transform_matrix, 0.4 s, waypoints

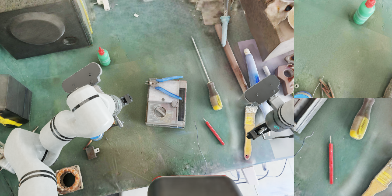R 245 -269 92, -3 3 -100, 54 -84 -4, 22. L 333 131 117, 26 -10 -96, 46 -86 22, 30. Camera 120 59 912, 28 -1 -96, -3 -100 0
right matrix: 0.841 0.540 -0.025 0.245 0.541 -0.841 0.031 -0.269 -0.005 -0.040 -0.999 0.092; gripper: 0.022
left matrix: 0.851 0.455 0.264 0.333 0.493 -0.864 -0.101 0.131 0.182 0.216 -0.959 0.117; gripper: 0.030

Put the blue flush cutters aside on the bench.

right matrix: 0.842 0.539 -0.029 0.245 0.540 -0.841 0.031 -0.270 -0.008 -0.041 -0.999 0.092; gripper: 0.023
left matrix: 0.598 0.795 0.104 0.360 0.801 -0.596 -0.049 -0.023 0.023 0.112 -0.993 0.093; gripper: 0.029
